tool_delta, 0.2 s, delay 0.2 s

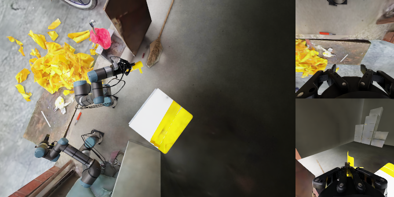R -106 1048 294, 83 40 38, 41 0 -91, 4. L -1033 1497 -359, -43 89 14, -33 -1 -94, 88. Camera 2109, 0 100 4, 100 0 0

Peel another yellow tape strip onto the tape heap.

R490486493505497497497 L500500500500500500501
